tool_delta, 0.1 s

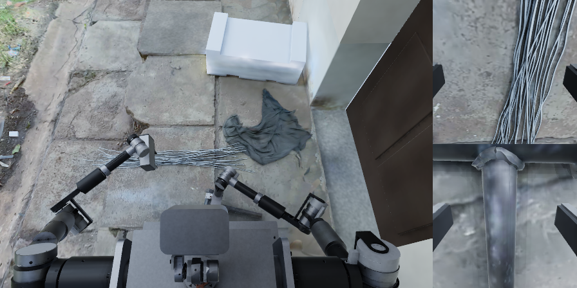R -26 1352 394, -9 100 3, 24 -1 97, 60. L -328 1250 584, 9 99 14, -12 -13 98, 71. Camera 1412, -1 88 47, 100 2 0

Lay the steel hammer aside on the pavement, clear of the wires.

R499498507501500501501 L500500500500500500501
